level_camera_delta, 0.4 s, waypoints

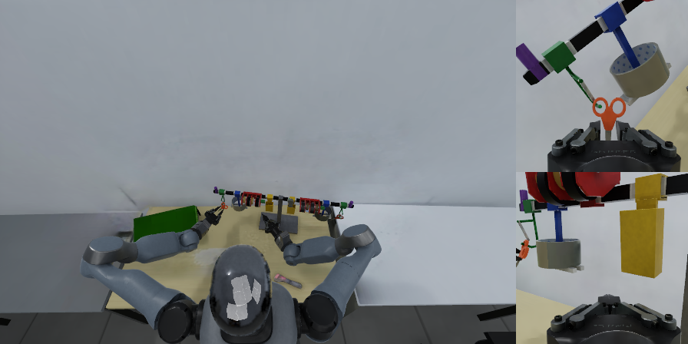R -6 1103 666, -51 13 85, 86 0 51, 0. L -247 1069 696, 37 37 85, 67 53 -52, 21. Camera 1242, -2 74 68, 100 3 0

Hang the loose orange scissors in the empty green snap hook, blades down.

R500500500 L502506510500500500479
